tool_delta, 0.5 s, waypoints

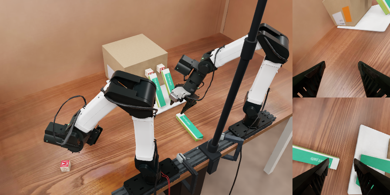R 133 772 831, -46 87 -19, -69 -21 70, 60. L -228 736 696, 3 45 89, 87 43 -24, 68. Camera 844, 0 65 76, 100 1 0

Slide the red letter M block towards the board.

R504486488530504460500 L439485442498479468500
